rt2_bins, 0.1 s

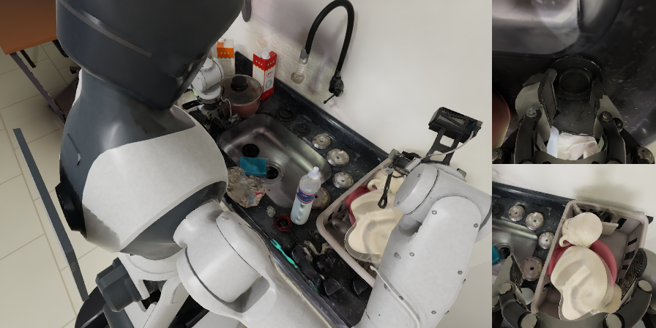R 459 -349 325, 80 23 -56, 27 -96 -1, 121. L 327 304 18, 1 0 -100, -100 -9 -1, 36. Camera -55 -353 777, 39 45 -81, 77 -64 1

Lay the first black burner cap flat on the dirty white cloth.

0 128 128 128 128 128 128 0 129 128 129 128 128 128 255
